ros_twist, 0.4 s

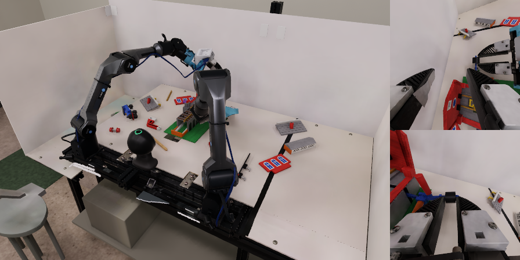R 450 -127 209, 91 -12 -41, 2 -94 33, 24. L 517 -33 317, 34 -73 -59, -93 -15 -35, 69. Camera -543 -509 840, 71 40 -57, 49 -87 0

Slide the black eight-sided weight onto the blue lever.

right_twist: {linear: {x: -0.003, y: 0.009, z: -0.003}, angular: {x: -0.06, y: -0.02, z: -0.06}}
right_gripper: {position: 0.000}
left_twist: {linear: {x: 0.000, y: 0.000, z: 0.000}, angular: {x: 0.00, y: 0.00, z: 0.00}}
left_gripper: {position: 0.070}
